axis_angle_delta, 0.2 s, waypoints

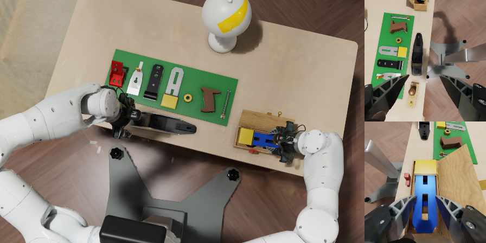R 431 -362 62, 7 50 -86, 100 0 8, 50. L 376 137 202, 2 -25 -97, -100 -6 -1, 70. Camera 163 -93 1413, 20 5 -98, 20 -98 -1

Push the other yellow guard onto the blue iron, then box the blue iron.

right position: -0.1 -0.2 -1.3; rotation: -0.24 0.97 0.01 0.6; gripper: 3.8
left position: -0.1 0.1 0.0; rotation: -0.92 0.36 -0.18 0.1; gripper: 7.1
